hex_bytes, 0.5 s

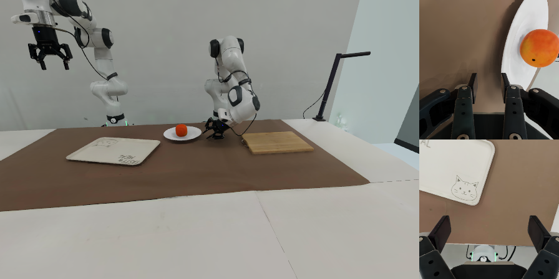R -679 56 903, 0 100 -1, -99 0 -15, 88. L -21 419 1025, -70 61 37, -58 -79 20, 33. Camera 453, 0 40 92, 100 1 0

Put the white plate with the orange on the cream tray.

8008008008008008000007FD7D482C7E17FE80A9D6
